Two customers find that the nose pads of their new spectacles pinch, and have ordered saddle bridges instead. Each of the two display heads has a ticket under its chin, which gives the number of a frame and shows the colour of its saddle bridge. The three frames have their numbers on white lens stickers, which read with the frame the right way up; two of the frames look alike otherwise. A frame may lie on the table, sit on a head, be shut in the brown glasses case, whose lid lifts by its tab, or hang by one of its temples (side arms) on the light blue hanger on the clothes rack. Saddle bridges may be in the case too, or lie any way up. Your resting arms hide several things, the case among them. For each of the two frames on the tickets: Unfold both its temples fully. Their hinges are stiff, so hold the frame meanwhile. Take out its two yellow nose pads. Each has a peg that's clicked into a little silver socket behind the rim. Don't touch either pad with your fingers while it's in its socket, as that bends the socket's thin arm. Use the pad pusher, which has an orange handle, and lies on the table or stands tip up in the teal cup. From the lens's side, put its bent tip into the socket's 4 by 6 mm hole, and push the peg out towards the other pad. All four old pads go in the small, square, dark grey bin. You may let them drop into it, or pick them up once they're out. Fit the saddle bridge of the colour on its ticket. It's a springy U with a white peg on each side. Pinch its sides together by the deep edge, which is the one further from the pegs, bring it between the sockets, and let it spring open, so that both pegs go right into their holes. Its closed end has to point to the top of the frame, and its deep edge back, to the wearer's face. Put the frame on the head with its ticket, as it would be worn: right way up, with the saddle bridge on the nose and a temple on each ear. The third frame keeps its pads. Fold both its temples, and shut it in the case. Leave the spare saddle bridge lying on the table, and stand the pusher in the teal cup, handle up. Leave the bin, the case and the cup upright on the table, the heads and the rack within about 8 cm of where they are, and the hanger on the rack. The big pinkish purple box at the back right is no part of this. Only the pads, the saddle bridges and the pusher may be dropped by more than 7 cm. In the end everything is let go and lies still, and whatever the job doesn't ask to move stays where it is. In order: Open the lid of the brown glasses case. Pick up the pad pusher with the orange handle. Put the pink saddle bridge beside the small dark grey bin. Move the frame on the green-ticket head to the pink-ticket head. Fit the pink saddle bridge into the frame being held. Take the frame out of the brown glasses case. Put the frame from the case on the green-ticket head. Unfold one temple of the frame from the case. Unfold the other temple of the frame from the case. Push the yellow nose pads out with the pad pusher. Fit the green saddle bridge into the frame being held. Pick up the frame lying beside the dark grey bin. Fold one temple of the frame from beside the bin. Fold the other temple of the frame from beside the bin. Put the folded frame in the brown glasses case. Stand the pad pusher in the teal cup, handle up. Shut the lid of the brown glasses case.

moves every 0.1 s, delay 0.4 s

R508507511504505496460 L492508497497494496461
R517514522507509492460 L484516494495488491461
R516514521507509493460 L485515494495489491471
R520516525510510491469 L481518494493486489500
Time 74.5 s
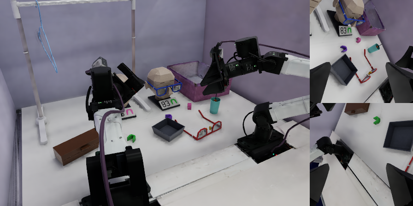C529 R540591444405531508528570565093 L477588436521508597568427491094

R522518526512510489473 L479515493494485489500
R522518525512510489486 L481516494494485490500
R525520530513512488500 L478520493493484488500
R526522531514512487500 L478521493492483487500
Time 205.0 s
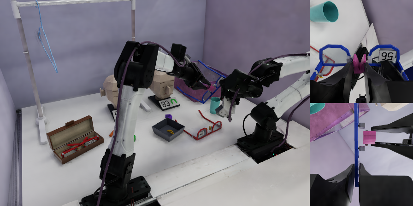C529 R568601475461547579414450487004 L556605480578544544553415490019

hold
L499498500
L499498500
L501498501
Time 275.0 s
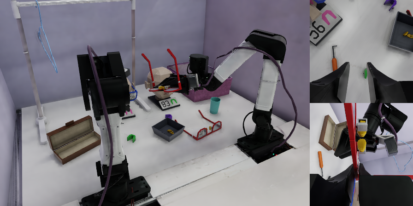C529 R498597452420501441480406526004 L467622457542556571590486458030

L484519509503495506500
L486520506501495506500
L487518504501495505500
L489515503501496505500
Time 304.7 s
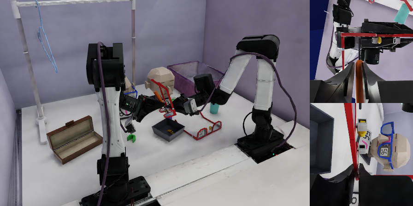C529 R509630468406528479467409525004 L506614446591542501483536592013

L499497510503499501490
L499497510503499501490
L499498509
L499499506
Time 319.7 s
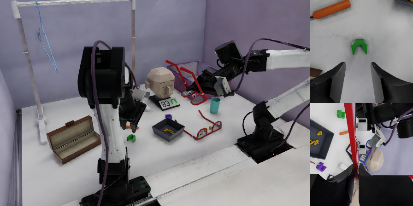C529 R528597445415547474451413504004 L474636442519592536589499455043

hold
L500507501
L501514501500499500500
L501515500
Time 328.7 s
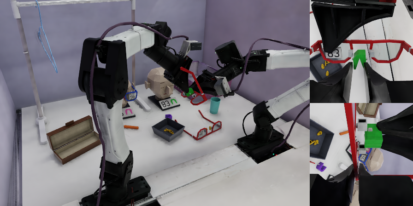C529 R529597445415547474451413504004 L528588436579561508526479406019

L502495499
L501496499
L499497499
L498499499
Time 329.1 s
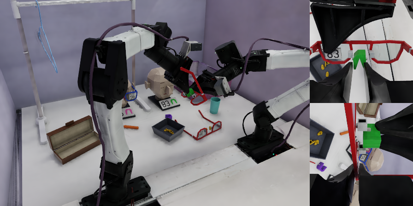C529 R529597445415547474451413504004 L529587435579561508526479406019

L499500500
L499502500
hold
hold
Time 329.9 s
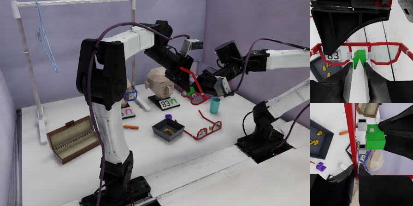C529 R528597445415547474451413504004 L529586435579560510526481405019

L503504501
L503503501501501499490
L503502501
L502500501
L502499501
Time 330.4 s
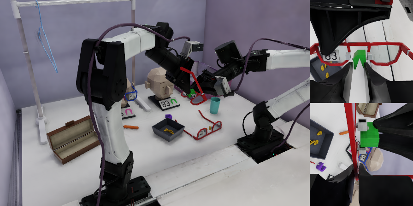C529 R528597445415547474451413504004 L530588435579561509526480405019

L501499501
hold
hold
hold
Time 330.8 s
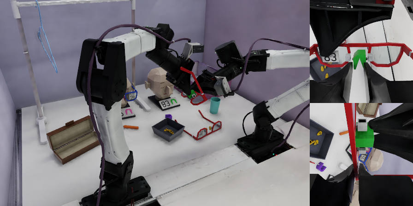C529 R528597445415547474451413504004 L530589435579561509526481405019

L501499499
L501498499500501501490
L501498499
L501498499
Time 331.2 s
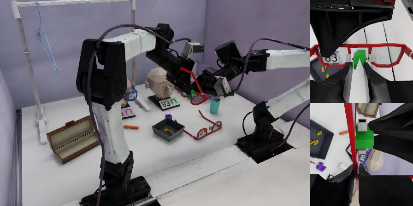C529 R528597445415547474451413504004 L530589435579561509526481405019

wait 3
L500498501
hold
hold
L500501502
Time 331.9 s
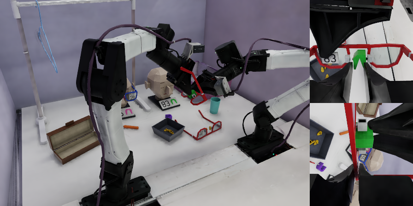C529 R528597445415547474451413504004 L530588434579561509525481405019

L500502502
L500502501
hold
hold
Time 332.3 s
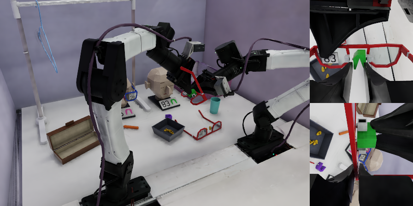C529 R528597446415546474451413504004 L530588434579561509525481405019

hold
L500501501500500500520
L500501501500500500520
L500501500500500500518
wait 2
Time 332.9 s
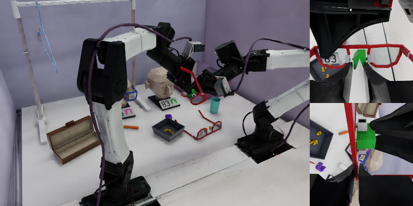C529 R528597446415546474451413504004 L530588435579561509525481405020

hold
hold
hold
hold
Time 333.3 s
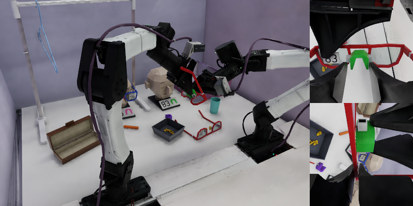C529 R528597445415546474451413504004 L530588435578561509525482405038

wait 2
L490490499
L480480499
L467477501497494499500
L459477503496489499500
L457491503491482499500
L459498500490479499500
L462501501490476499500
L462506501488474499500
R502504510499507496496 L462510505488473500462
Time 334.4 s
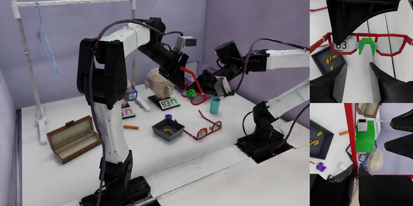C529 R528597445415546474451413504004 L520584438577563515534479408038

R504509519499514492496 L460512510488471501462
R506512528498520488496 L460512511489470501475
R507513533497523485496 L460511512490470501500
R508514535496524484496 L459510512490470501500
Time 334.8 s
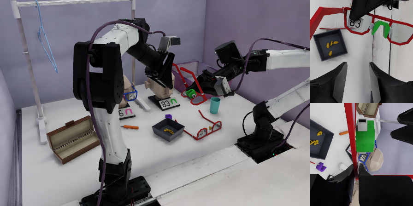C529 R529597446415547475451413504004 L509585439573564525553470421025

R510515536496525484496 L459510512490470501500
R512516536496525484496 L458511512490470502500
R513515537497526484496 L459512511490470502500
R513514537497526484496 L458513511490469502500
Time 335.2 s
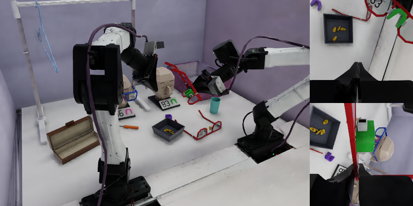C529 R530601453419557488442420514004 L497590442564568536572463441000

R513513536497526485496 L458514512489469502500
R514515536497526484496 L457515512489469502500
R515513536497526485496 L457516513489469501500
R515512536498526485496 L457518513488469501500
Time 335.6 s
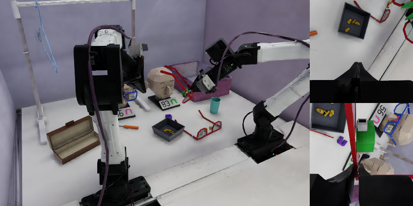C529 R532606463428570504434431530004 L486593445552572545585459466000

R516513535498526485496 L456518513488469501500
R517513534498526484496 L456518513488469502500
R517513534498526484496 L455516513488468502500
R517513534498526484496 L466509511492476502500
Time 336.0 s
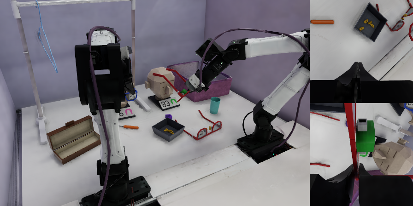C529 R534611473443580516433443547004 L475596447539577550591458494000

R518513533498526484496 L477502509496484503500
R519513533498526484496 L486495507500490503500
R518511531498524485496 L490492506502494503500
R517508525499520487496 L491493505502495502500
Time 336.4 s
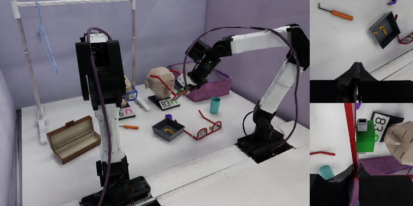C529 R537615482460588525438454563004 L464603449526584547588460524000

R513505520499514490496 L492493505502496502500
R510502516500509493496 L493494505502496502500
R507500515500506495496 L494496503502497502500
R507500513500505495496 L496499501
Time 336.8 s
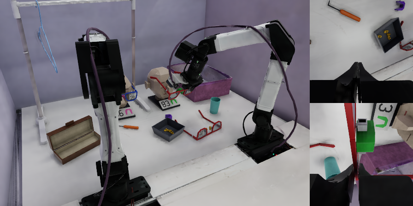C529 R539619492479593530447463577004 L463603450523586546587461529000

R506501512500505495496 L497499500
R506501511500504495496 L499499499
R506502511500504496496
R506501511500504496496
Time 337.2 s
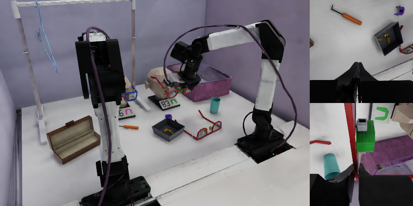C529 R539619496484594531451465580004 L461602451520585549587462531000

R507500509500503496496
R506500506500502496496
R508500503501502496496
R508501502500502496496
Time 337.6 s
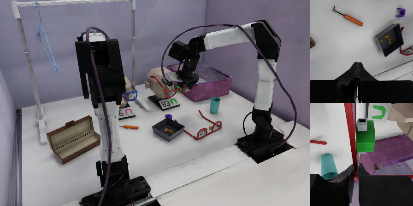C529 R538619499485594531452466581004 L461602451519585549587462531000

R508501502500502497496
R509501503500502497496
R507501502500501497496
R505500502
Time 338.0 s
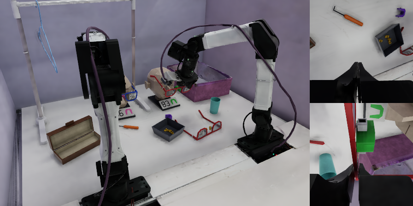C529 R538619500486594531453466581004 L461602451519585549587462531000

R503500501 L501501499
L501502499
L501502499
L501502500
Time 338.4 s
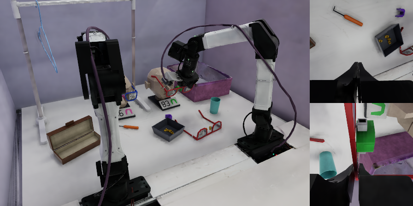C529 R540619500489594531453467582004 L461602451519585549587462531000

L501502499
hold
R496500506501500501496 L501502499
R492501512501501503496
R488502519
R485504524
R482504525
R481504525500498502496
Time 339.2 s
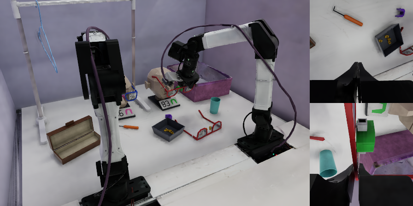C529 R540619501489594531453468582004 L461602451519585549587462531000

R481503523499497502496
R482502521498497501496
R485502517496497500496
R488503513494497499496
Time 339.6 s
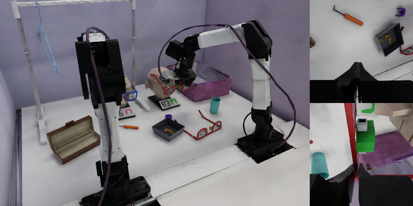C529 R537620509490594532456467583004 L461602451519585549587462531000

R490503510493497498496
R492504508492497498496
R495504502493497498496
R498505497494497499496
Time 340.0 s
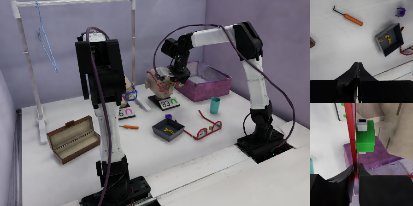C529 R531620517490594532456467583004 L461602451519585549587462531000

R500504495496497500496
R499503495497498500496
R497506497495498499496
R497509498493498498497
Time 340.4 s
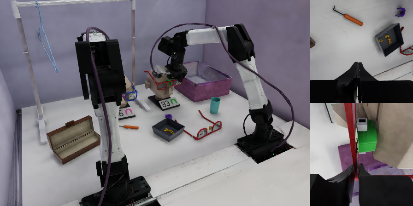C529 R530620520491596528455471584004 L461602451519585549587462531000

R496511500492498497496
R497513500491498497496
R498510500493499498496
R498508501494499498496
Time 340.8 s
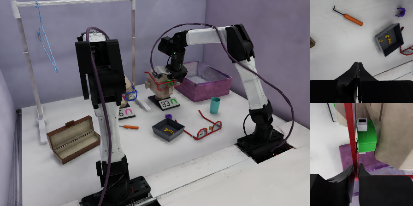C529 R529621520492596526454473585004 L461602451519585549587462531000

R497508502494499498496
R497506502495499499496
R497508501495499499496
R497508502495499500496
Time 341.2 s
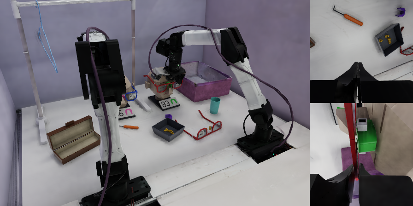C529 R529624520496598519453481586004 L461602451519585549587462531000

R497507502495499500497
R497507502495499500496
R497506502
R497505502
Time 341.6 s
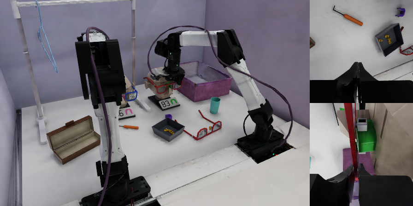C529 R529625520498599514452487587004 L461602451519585549587462531000

R497504502
R498503502
R498503502
R498503502
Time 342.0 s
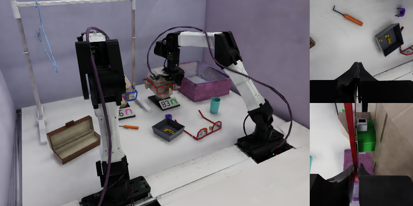C529 R529626520499599511451491587004 L461602451519585549587462531000

R498503502
R498502502
R498502502
R498501502
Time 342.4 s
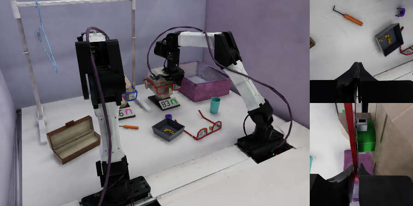C529 R529626520499600510451491587004 L461602451519585549587462531000

R498500502
R498501502
R498500502
R498500502
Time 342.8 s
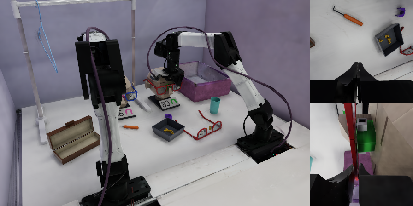C529 R528627520499600509451491587004 L461602451519585549587462531000

R498500502
R498500502
R498500502
R499500502
R499500502
R499500502501500500514
R499500502501500500511
R499500501501501500509
R503499497
R503499496
R503499496
R503485494500500499500
R504471492501500500500
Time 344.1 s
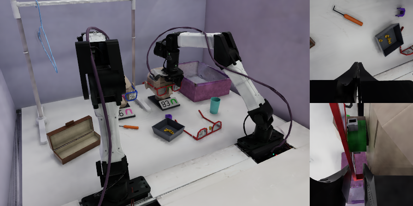C529 R527627522497599511451489587015 L461602451519585549587462531000

R507460486
R512454480500500501500
R520466467498499500500
R528475455497499499500
R532483445496498499500
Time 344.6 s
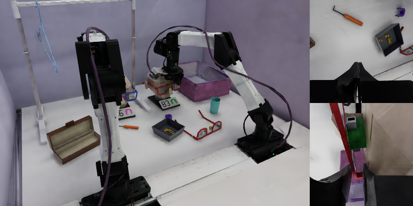C529 R527623522496599513452487587015 L461602451519585549587462531000

R521487457497498500500
R517495461497498501500
R517503461496499501500
R525510452494498499500
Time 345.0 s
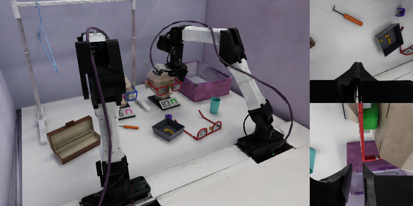C529 R534618515498599511451490586014 L461602451519585549587462531000

R520503458495499500500
R518499459496498502500
R518501458496499502500
R525508450494498500500
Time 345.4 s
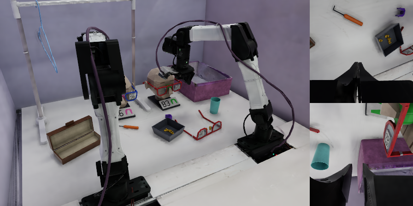C529 R541620505501600509449492586014 L461602451519585549587462531000

R520505457494499500500
R520505457494499501516
R521507457494499501515
R527511450493499499512
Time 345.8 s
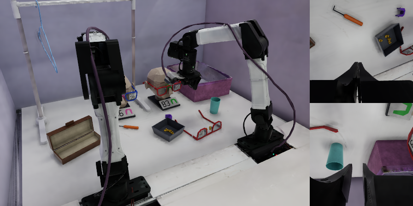C529 R546622496501600508447494585014 L461602451519585549587462531000

R523507456493499499500
R522507457493499499500
R524509456493499499500
R529513450492499498500
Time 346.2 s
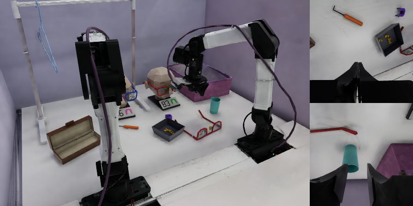C529 R552624487501600506445496584030 L461602451519585549587462531000

R525510455492499498500
R522507461493500499500
R520507466493500499500
R521508466493500498500
